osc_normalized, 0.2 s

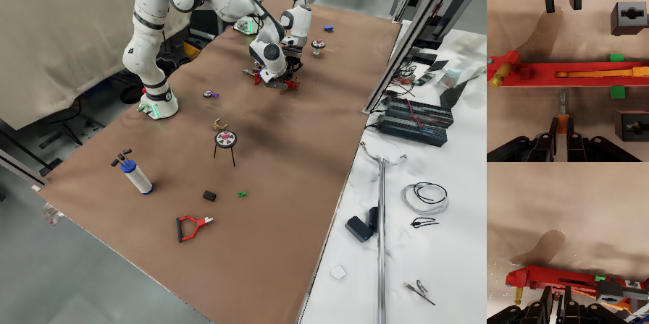R 495 -58 72, -3 62 -78, -98 -18 -11, 19. L 492 69 27, 2 -25 -97, -100 -3 -1, 13. Camera 855 -1124 852, -29 49 -82, 87 49 -2

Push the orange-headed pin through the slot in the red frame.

[0.004, 0.040, -0.077, 0.032, 0.150, -0.190, 0.55, -0.002, 0.001, 0.000, 0.000, 0.000, 0.000, 1.00]
